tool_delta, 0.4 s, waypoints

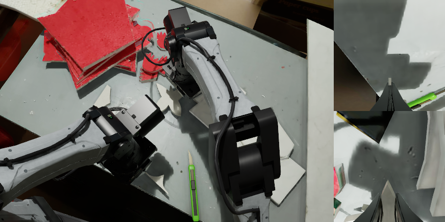R 43 769 352, -2 100 5, 64 5 -76, 17. L -59 762 144, 21 97 -12, 68 -6 73, 1. Camera 800, 0 94 35, 100 0 0

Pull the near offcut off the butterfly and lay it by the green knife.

R507497499502499502485 L499495506500500499499
